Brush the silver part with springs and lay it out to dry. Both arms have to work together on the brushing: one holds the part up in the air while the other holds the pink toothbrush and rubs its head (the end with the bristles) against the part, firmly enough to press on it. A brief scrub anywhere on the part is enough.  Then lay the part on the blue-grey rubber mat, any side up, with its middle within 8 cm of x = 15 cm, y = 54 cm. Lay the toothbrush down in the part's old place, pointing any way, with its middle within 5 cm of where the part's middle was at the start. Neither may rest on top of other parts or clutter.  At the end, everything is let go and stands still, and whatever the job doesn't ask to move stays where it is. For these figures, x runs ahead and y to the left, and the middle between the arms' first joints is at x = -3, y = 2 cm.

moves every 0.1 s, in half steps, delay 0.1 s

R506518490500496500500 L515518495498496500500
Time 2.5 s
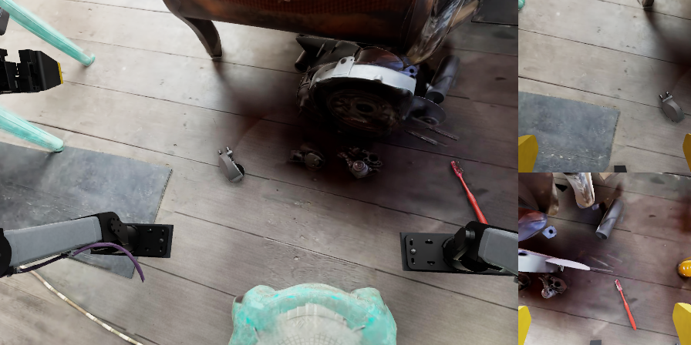C573 R590597317504587550600500493093 L387600326510590543600492494093

R510536481500492500500 L529534492494492501500
R514554470500488500490 L546552486492488500500
R516552468506482499490 L550548483496482501500
R516550470512478497495 L548548483498478502500
R507528486514478497500 L529526492505478503500
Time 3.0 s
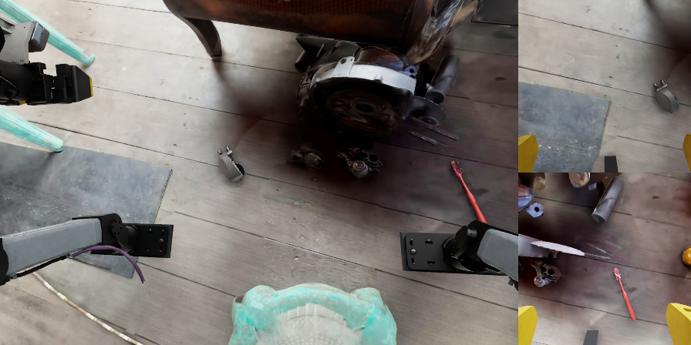C573 R594609310501590544600501495084 L396611323510593534600491496093

R506530490514478497493 L527528494504476501500
R508536490514476497493 L532534495502476502500
R514554479510476498500 L546548488498476502500
R507534486510478498500 L533534493500480502500
R504532489512476497493 L529534494502476502500
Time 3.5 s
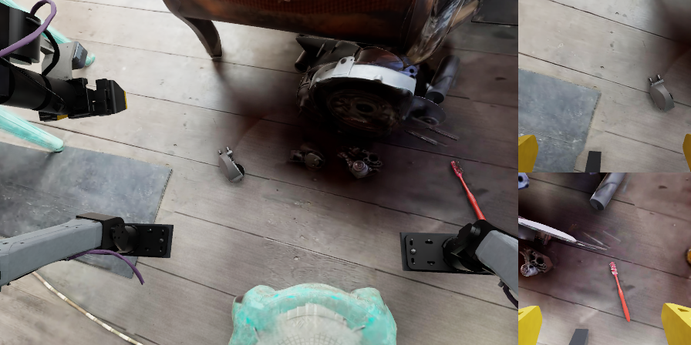C573 R597621304497590544600502502078 L405622320506595530600493504093

R506538489514476497493 L531538493502474500500
R509556477512476497500 L545554488498476500500
R503536487510480498500 L533538493500480500500
R504536491512478497493 L532540495500478500500
R506540490511476495493 L534548497498476500500
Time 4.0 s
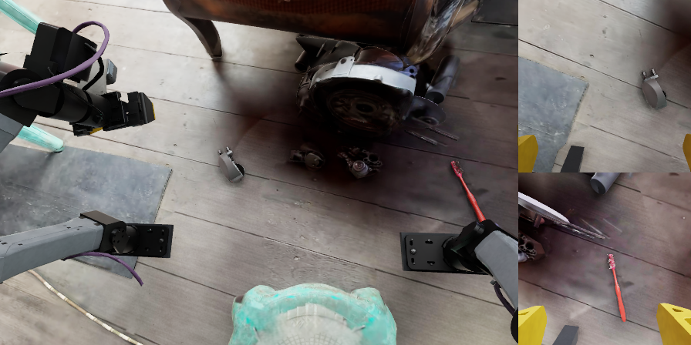C573 R599632299493590544599502510070 L414631317504596527599493513093

R509558477510478498500 L547564490494478501500
R503540487510480498500 L534548495494480501500
R504538489512478497493 L532548495496478501500
R504544491511476495493 L534552495496478501500
R506560480510478498500 L545568488494480501500
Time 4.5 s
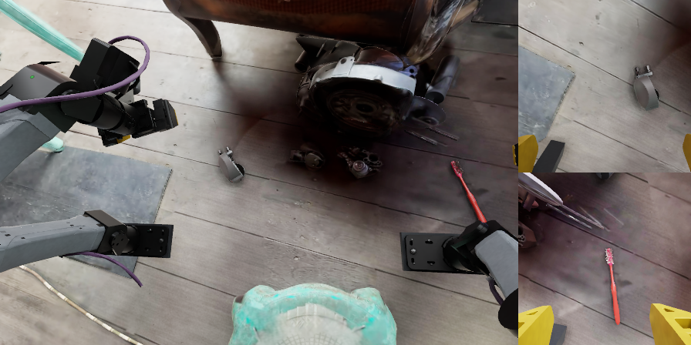C573 R602643294490590543598502518060 L422641315502597523597493523093

R501544487508480498500 L531554491494482501500
R504544491510480498493 L529552494496482499500
R506552490510478498493 L534554495496480499500
R506568480506480501500 L544570486491482498500
R501550487507482503500 L534556486492484500500
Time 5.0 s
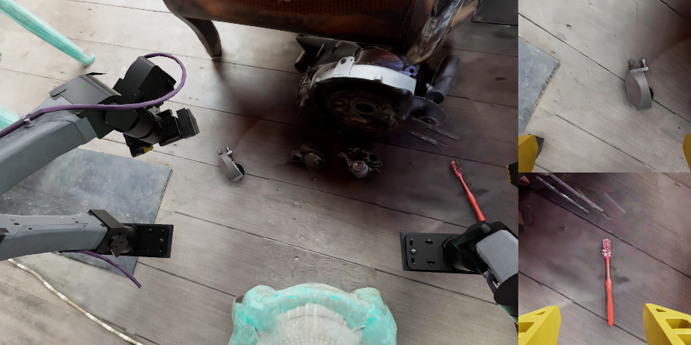C573 R604655288488590542597501525052 L429653313500598518595494531093

R502548491508480500500 L534558486493484497500
R504552491510480498500 L536560488493482495500
R502568483508480500500 L543576482489484494500
R499550488508484500500 L533560483491486496500
R502548491510482498500 L532560485490486494500
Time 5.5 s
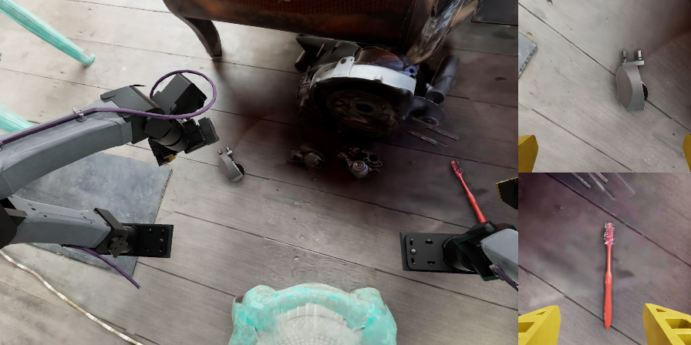C573 R605668283484590540595502531052 L436665312500599514592495539093

R506554490510482498500 L536564486490486494500
R502570483506482501500 L539580481487486495500
R498550490506484501500 L528564479489488496500
R502546491507484496500 L525562482491488496500
R506546490509484496500 L524558487490488494500
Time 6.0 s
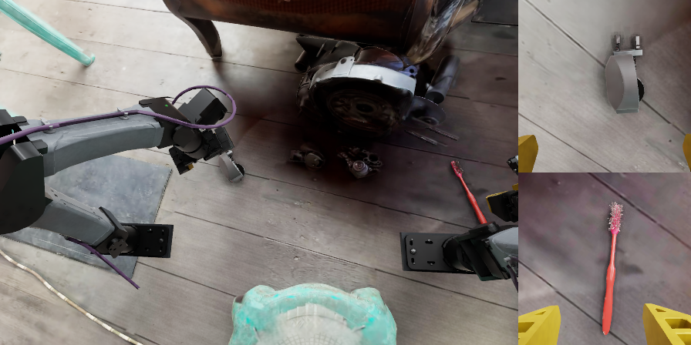C573 R607679279482590539592502538052 L442678310502600509589494545093

R501554485506486501500 L523564485489490496500
R495548489506486501500 L518560480489492498500
R498536492506486499500 L516548480491492498500
R497528495506488499500 L513538483491494498500
R494524493504492501500 L507534484492494500500
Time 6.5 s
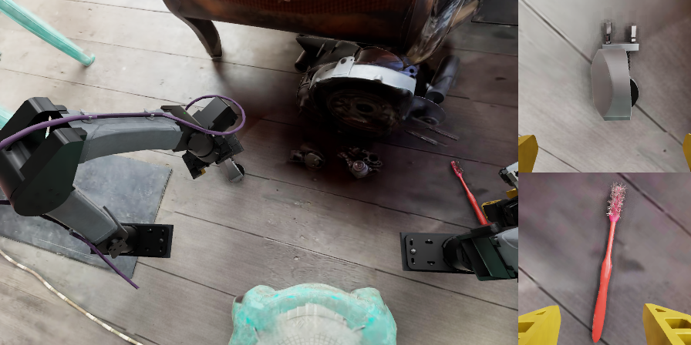C573 R609689276481590540590500543052 L447688310505600506586493550093

R489520494503492503500 L502530483492496500500
R486518493503494503500 L502528481492496502500
R484518493501494506500 L500526482490496502500
R484518491501494506500 L500528480490498502500
R484518491501494506500 L498526480490498502500
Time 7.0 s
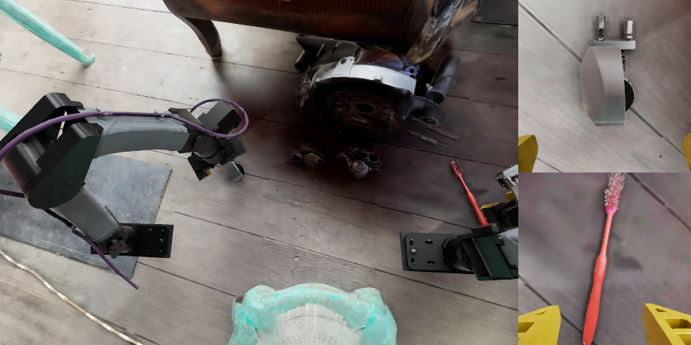C573 R610693276482590540589498546052 L448692310507600505585492552093

R484510491501496506500 L498520482492498502500
R482506494501496506500 L496514482493498504500
R478502494500496508500 L494512481493498504500
R476502495500498508500 L491512479491500506500
R476502495500498510500 L491512479491500506500
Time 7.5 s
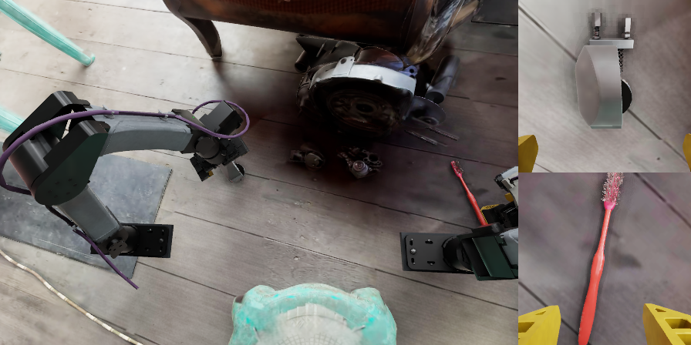C573 R611694275483590540588496547052 L449693310508600505584490553093

R476502495500498510500 L489512480491500506500
R476502495500498510500 L491510479491500506500
R476502495500498510500 L491508479491500506500
R476502495500498510500 L491508479493500506500
R476502495500498510500 L491508479493500506500
R476502495500498510500 L489510480491500506500
R479500496500498508500 L490508482491500506500
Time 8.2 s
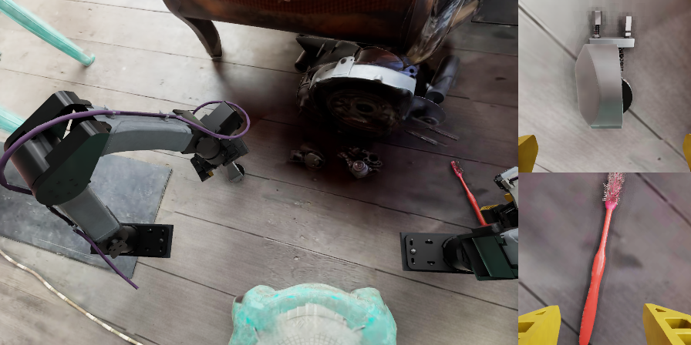C573 R610695275482590540588497547052 L449694310508600505584491553093

R481500496500498508500 L490508482493500506500
R483498498500500508500 L490508482493500506500
R483498498500500508500 L490508482491500506500
R485498499500500508500 L490508482491500506500
R485498499500500508500 L490508482493500506500
R485498499499500506500 L490508482493500506500
R485496499499500506500 L490508482493500506500
R485496499499500506500 L490508482491500506500
R485496499499500506500 L490510482491500506500
R485496499499500506500 L490508482493500506500
R485496499499500506500 L490508484493500506500
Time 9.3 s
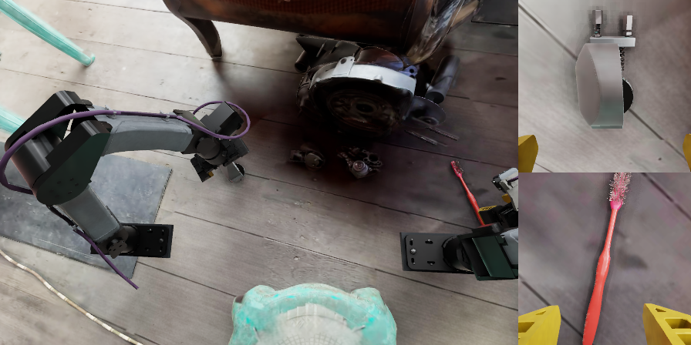C573 R610695275481590540588497548052 L449694310508600505584491553093

R487496499499500506500 L490506484493500504500
R490496500 L490506484493500504500
R494498501 L490506484493500504500
L490506484493500506500
L490506484493500506500
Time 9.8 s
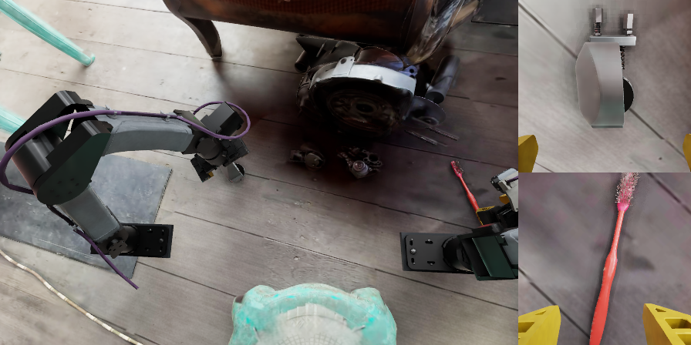C573 R608695274479589539588500548052 L449694309508600504585491553093

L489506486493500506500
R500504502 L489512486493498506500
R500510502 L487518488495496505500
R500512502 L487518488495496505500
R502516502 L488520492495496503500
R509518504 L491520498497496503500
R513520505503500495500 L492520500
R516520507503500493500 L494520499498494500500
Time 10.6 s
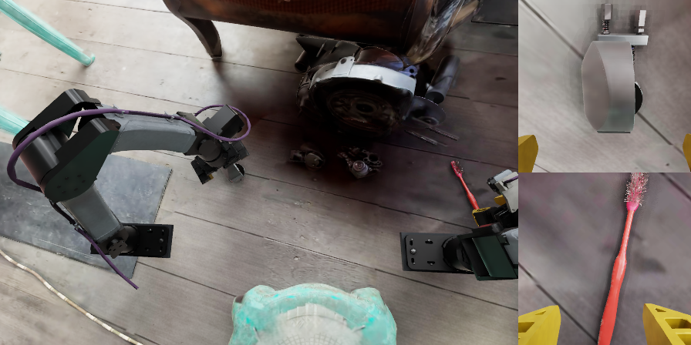C573 R606697274476589538588504548052 L448697308506600502584494554093

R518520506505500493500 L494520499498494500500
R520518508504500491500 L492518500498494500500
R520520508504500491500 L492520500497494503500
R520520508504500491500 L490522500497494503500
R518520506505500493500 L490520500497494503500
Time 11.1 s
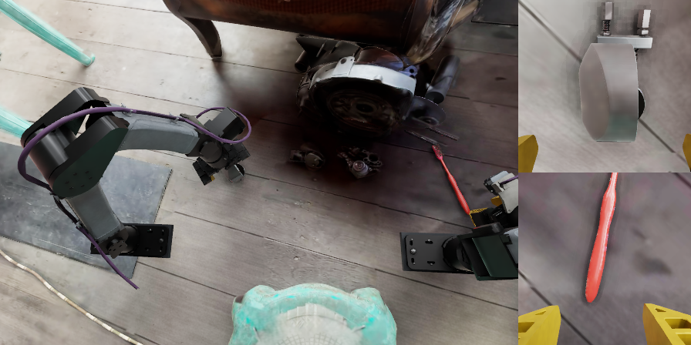C573 R606700274475589538588504548052 L448700308506600502584494555093

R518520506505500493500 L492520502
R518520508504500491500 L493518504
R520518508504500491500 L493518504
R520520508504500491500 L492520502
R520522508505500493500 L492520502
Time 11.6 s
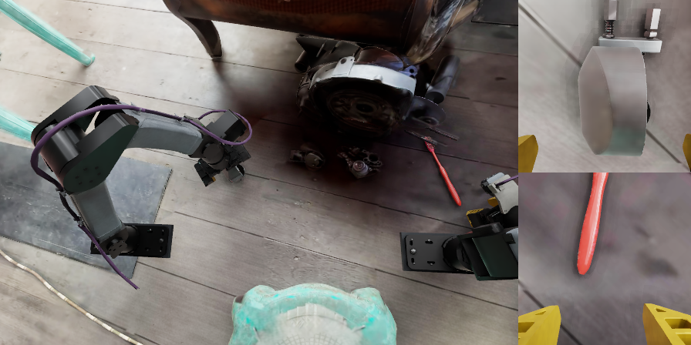C573 R606703274475589538588504548052 L448703308506600502583494555093

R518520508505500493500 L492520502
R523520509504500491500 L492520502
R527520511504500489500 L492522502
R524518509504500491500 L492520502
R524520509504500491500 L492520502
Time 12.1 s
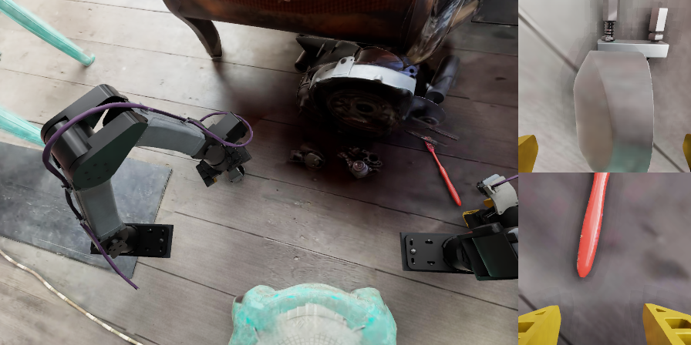C573 R605706273475589538588505548052 L448706308506600502583494555093

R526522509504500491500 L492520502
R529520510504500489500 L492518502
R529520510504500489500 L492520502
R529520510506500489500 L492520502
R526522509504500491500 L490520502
